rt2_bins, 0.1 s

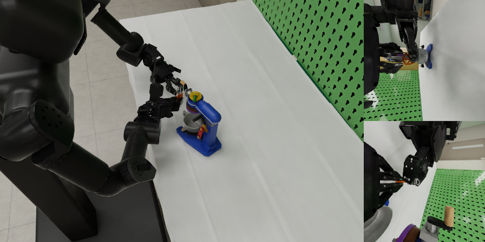R 435 181 88, 81 52 -29, 57 -81 13, 4. L 432 195 138, 41 -87 -27, 90 43 -2, 27. Camera 242 -662 1050, 14 60 -79, 97 -23 0

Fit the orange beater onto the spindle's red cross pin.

0 128 129 129 128 128 128 255 128 127 129 127 128 128 180
